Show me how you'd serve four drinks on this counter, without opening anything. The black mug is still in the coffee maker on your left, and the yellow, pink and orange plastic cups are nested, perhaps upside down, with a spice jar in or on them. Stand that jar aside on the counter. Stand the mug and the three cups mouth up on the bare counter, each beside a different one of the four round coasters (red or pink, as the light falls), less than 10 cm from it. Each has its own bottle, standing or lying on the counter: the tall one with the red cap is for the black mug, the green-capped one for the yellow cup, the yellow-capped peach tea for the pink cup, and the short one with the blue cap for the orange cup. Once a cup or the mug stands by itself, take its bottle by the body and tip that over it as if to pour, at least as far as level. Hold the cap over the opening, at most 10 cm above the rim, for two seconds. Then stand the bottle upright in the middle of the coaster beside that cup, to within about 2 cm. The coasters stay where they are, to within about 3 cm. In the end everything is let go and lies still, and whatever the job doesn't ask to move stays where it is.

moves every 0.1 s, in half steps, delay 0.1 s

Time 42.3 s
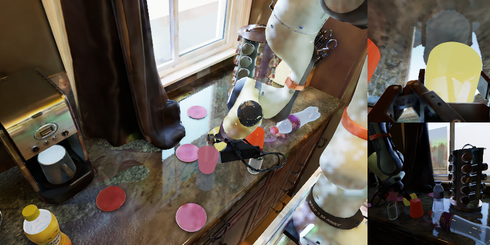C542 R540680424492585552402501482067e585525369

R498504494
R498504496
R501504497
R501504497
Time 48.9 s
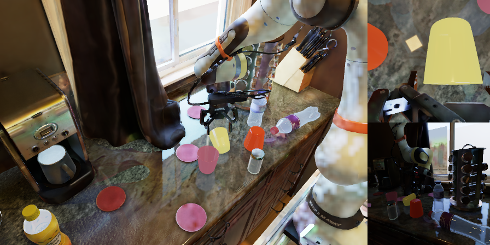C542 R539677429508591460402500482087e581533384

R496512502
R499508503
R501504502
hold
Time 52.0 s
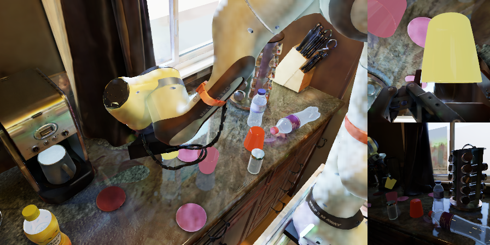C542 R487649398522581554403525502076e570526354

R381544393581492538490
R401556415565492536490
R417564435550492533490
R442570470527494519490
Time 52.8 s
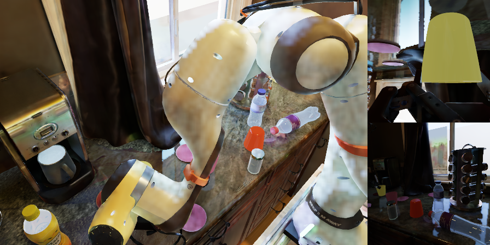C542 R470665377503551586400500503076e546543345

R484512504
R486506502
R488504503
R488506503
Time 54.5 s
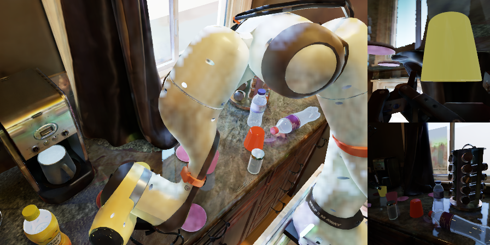C542 R467667378501550587400500501088e544545345

R502472452
R499456429496494495500
R498442416493492492500
R472436427488478486500
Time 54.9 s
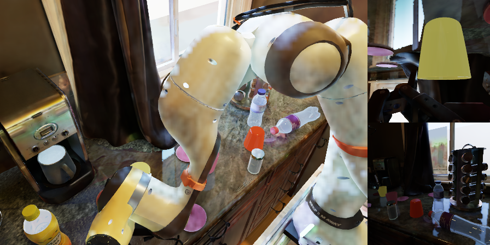C542 R466665371498551586400500498088e544544344

R447436444482466482500
R404450470478446477500
R371464492472430475500
R347476517477416475500
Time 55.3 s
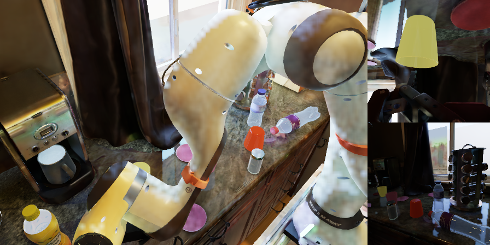C542 R455658361486559579403507478088e548540344

R337484530480408478500
R351490533489412483500
R366496527493418488500
R393502513498432490500
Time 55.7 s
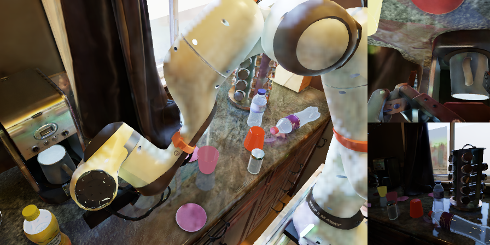C542 R431654366460570560423510437088e549540352

R415508503500446494500
R444510495500466496500
R466508490501480497500
R481506490502490499500
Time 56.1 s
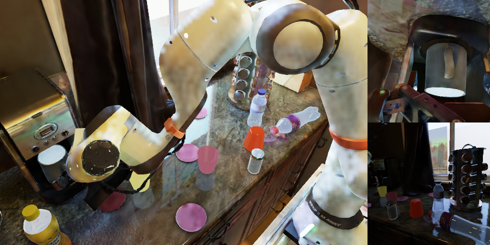C542 R419654368449572547442512419088e547543358

R490502491502492499500
R493502492
R493500492
R493502494
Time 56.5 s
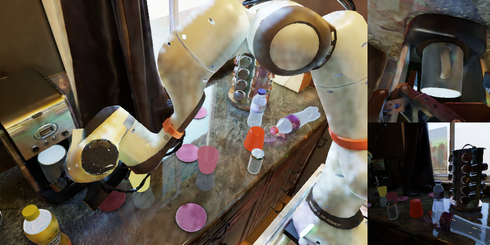C542 R419654367448572546444512418088e546544358

R497502497
hold
hold
hold
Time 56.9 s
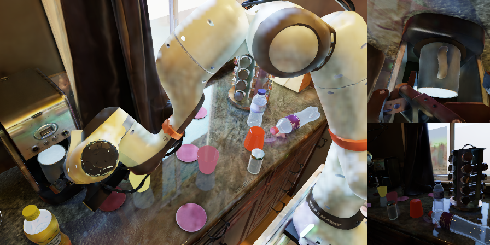C542 R418655367447572546445513417088e546544358

hold
hold
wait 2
R490516508498504501460
R482534518498506501460
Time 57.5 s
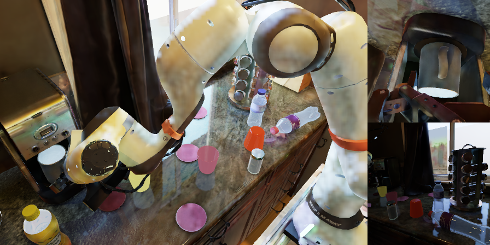C542 R418655367448572546445513417085e545545358

R468554528498506501462
R461568536499506503472
R459562532499504503482
R460550525497504503491
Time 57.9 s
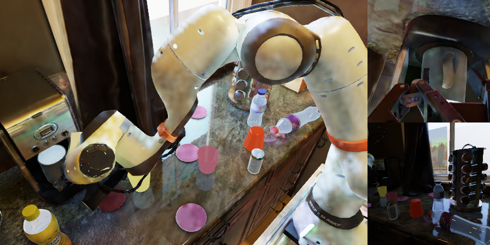C542 R415663372449572547444514418048e542550360

R466534516
R471520510
R481510506
R488504503
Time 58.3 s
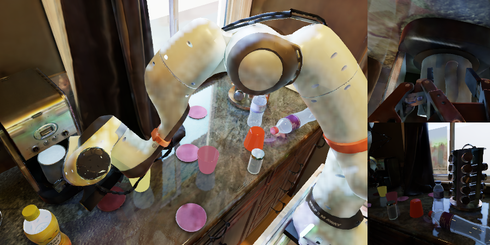C542 R411667374449572547443513419047e538556361

R494500500
R496498500
hold
hold
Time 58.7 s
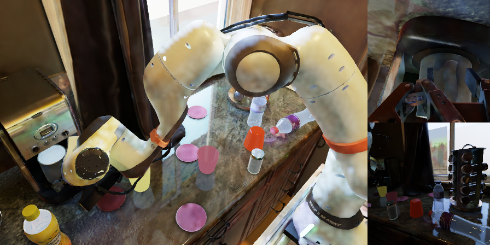C542 R410667374448572547443513419047e538556361

hold
hold
hold
hold
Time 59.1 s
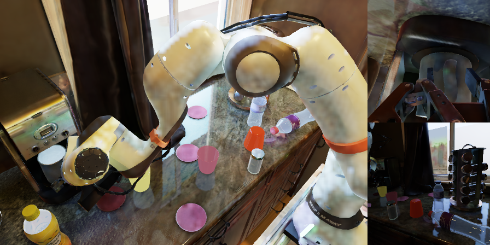C542 R410667374448572547443512419047e538556361

hold
hold
R500500500500500500460
R500500500502500499460
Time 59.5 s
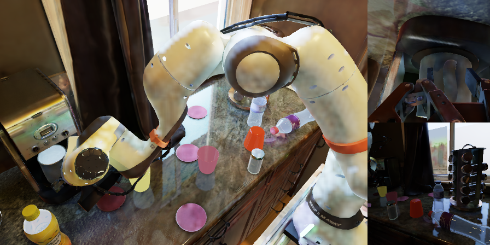C542 R410667374448572547442512419046e537556361

R500500500502500499460
R500500500502500499464
R500500500500500500474
R501500502500500500483
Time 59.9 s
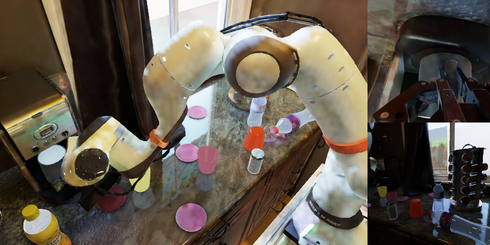C542 R410667374448572547443512419017e538556361

R501500502500500500483
R501500502500500500483
R506480498
R510460492500504500490
R537454470500512500490
R565450448502520499490
R612442430501534497490
R650430423502544495490
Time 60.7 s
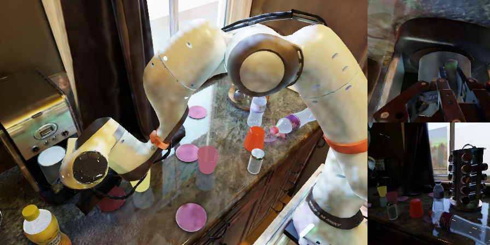C542 R412666370450572549439511422017e539554359

R682416443502554495490
R701406469503560497490
R710398501506564498490
R713394519506566500490
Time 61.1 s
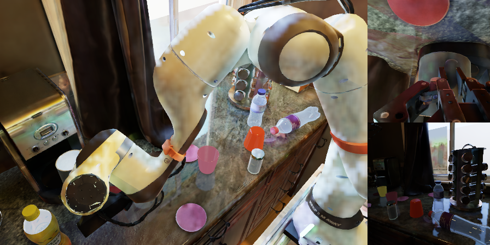C542 R432659360465573559421510440017e547543351

R717406528506566500490
R719418527506568498490
R722444524506568498490
R721466522506568498490
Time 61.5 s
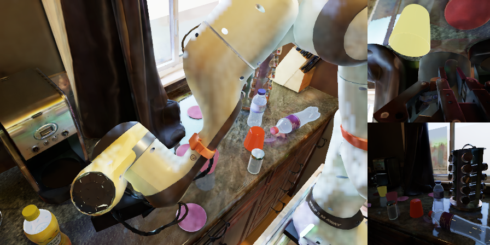C542 R458649363487573567405510470017e559532347

R705500516506560498490
R689526509505554496490
R649556495505538496490
R617576485502526495490
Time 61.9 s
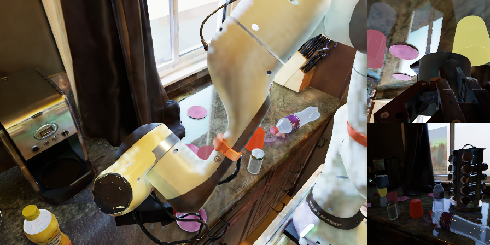C542 R483652365507572569401510499017e566527345

R583590475502512495490
R557608466498504494490
R535594475500498496490
R521574487500494496490
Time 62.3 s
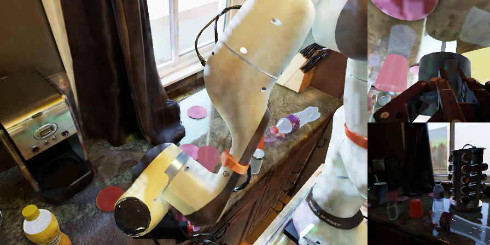C542 R494668360512572568401511507017e561530345

R514546498501492497490
R508524503502494499490
R506506504
R509502501
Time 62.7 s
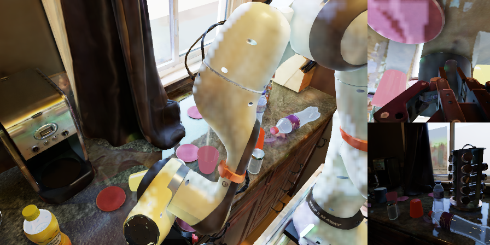C542 R495675360511572569401511504017e556534346

R511502500
R511502500
R511502500
R511502500
R511502500
R511500500
R509500501
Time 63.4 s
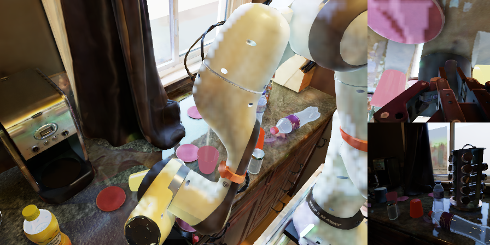C542 R495675360510571569401511504017e556534345

R508500499
R508500499
R508500499
R508500499
R506500500
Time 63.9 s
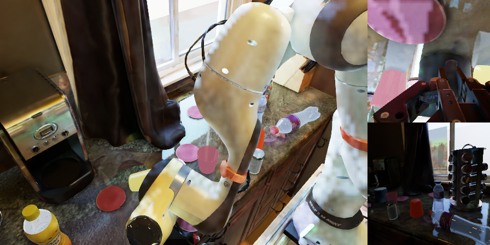C542 R495675360510572569401511503017e556533345

R504500500
hold
hold
hold
R502500499499500498540
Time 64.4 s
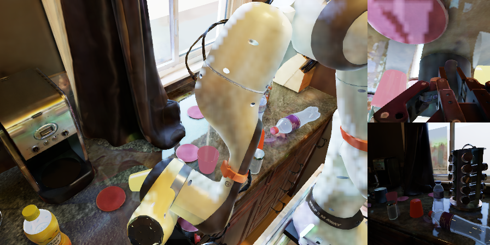C542 R496675360510572569401511503017e557533345

R502500499499500498540
R502500499499502498540
R496498500500500500540
R485474478498500501540
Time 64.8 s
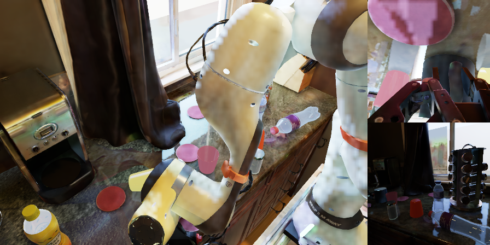C542 R497676360511572569401513503039e557533345

R481452458496500502540
R490426448493498492535
R502404447491494482527
R542382476493488455518
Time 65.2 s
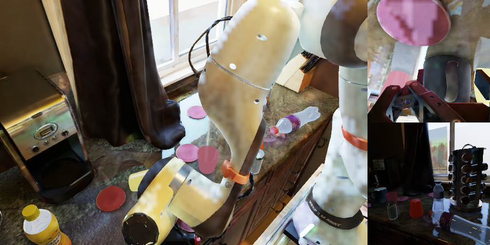C542 R497671355514575565401516502075e560531344

R574370502497484434509
R599386542497480413500
R610408567493478399500
R614442594481476391500
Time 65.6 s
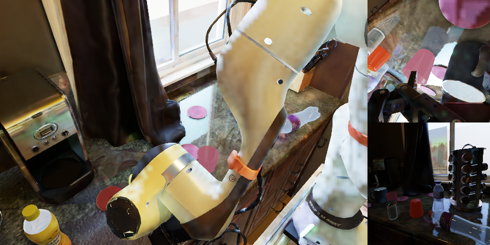C542 R508655356533569565413548493088e568526343

R616466608472478384500
R612486621455480384500
R612500625444482385500
R610510626430484392500
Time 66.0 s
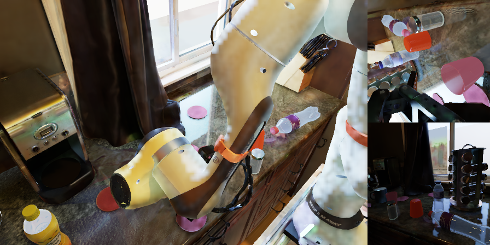C542 R529649375563549560462587468088e566528349

R609514628420484399500
R605522630410482412500
R601528636405480420500
R594544639401482437500
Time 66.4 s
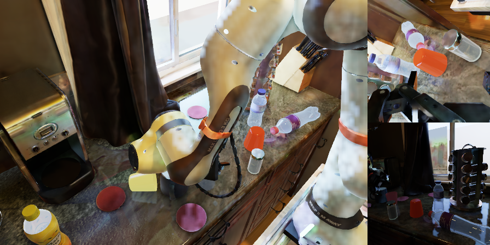C542 R545653391580540545501574432088e563531358

R586562642398484451500
R570576629407486469500
R556580615416490480500
R532568589437490489500
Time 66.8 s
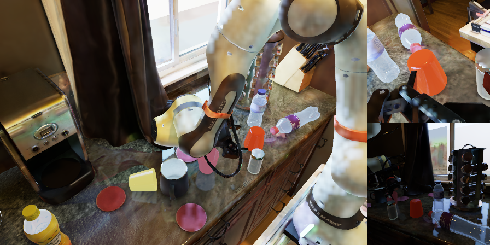C542 R561662410587540528519526405088e564535371

R515554569454490493500
R497534546476490495500
R487518531490492497500
R481508523499492498500
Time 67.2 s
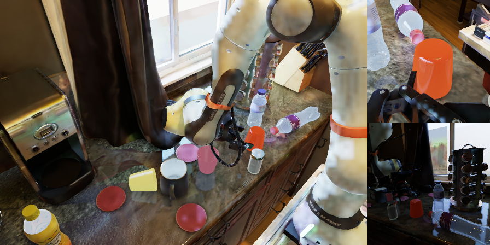C542 R567670418588543518520499402088e564539379

R482502520504492498500
R484500519506494500500
R484500519506494500500
R487502516506496500500
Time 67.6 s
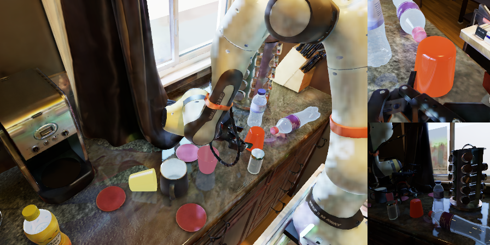C542 R566670419588543519522498402088e564539379

R490502508506496498500
R495502504
hold
hold
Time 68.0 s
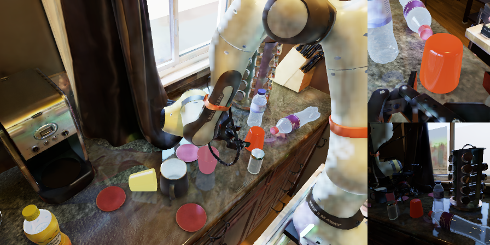C542 R564671421588543522524499403088e563540380

R502494499
R502492499
R502494499
R502496499
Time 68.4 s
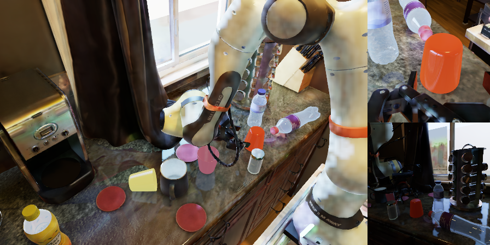C542 R564670421588542522524500403088e563541380

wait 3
R526512511498506501500
R552524522498510501500
R570532523498514501500
R578540522499516503500
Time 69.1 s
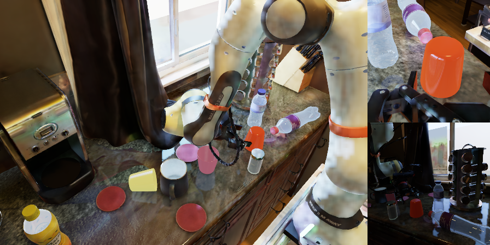C542 R567671422589541520522500402088e563541381

R563540511498514505500
R545534505498510505500
R523524499500504504500
R512518497
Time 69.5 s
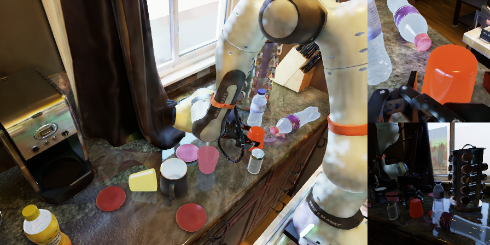C542 R576674425591540513515499401088e565543385

R506514498500500506500
R506514498500500506500
R506512498499498507500
R508510499
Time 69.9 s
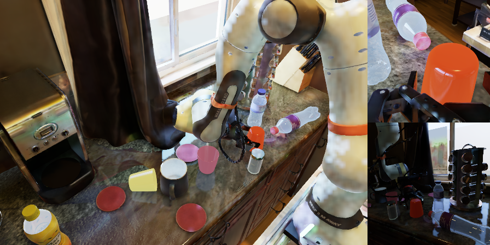C542 R576675425590541513514500401088e565543385

R506504500
R504498500
R503494501
R501494502
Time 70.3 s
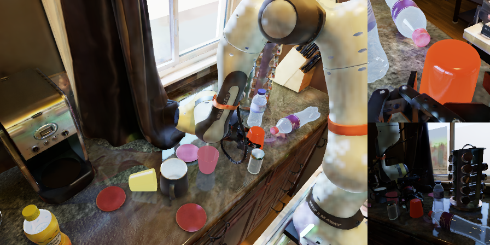C542 R577677425590543513515499401088e565543385

R500494500
hold
hold
hold
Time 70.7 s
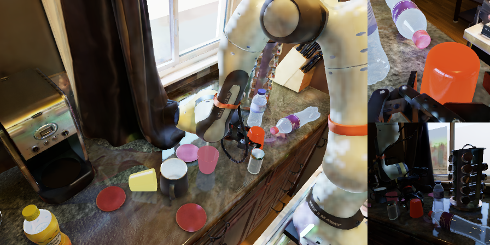C542 R577676425589543513515500401088e565542385

hold
hold
R498502501499500498460
R498500501499500498460
R498500501499500498460
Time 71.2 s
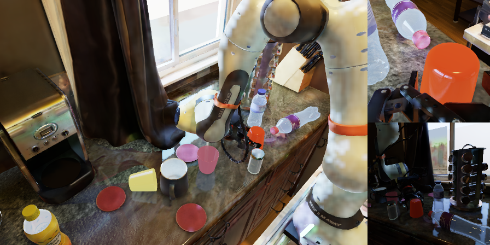C542 R577676425589543513515500401081e565542385

R498500501499500498460
R498500501499500498460
R498500501499500498460
R497472503499494498460
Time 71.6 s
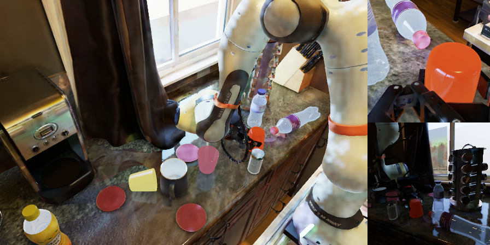C542 R577676425589543513515500401067e566541385

R496442506501488497490
R481422512492478501490
R469408515481468508490
R437422526466446512490
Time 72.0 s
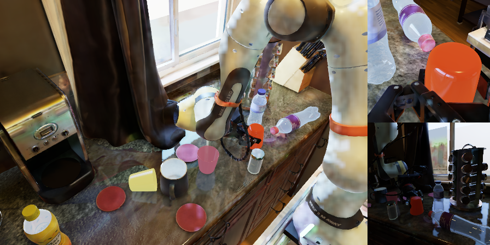C542 R575672427588544518521497402067e567539382

R414442537452428515490
R380480549451412518490
R360508555452402520490
R367520546449416523490
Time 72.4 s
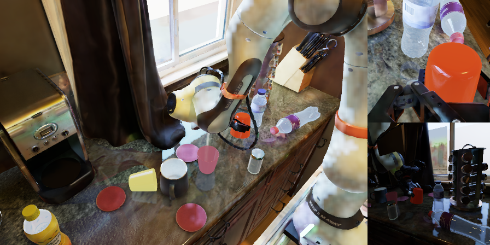C542 R559665434574556537555481419067e573531374

R384524532443432523490
R411516519431452522490
R427508512421464519490
R442504500411472521490
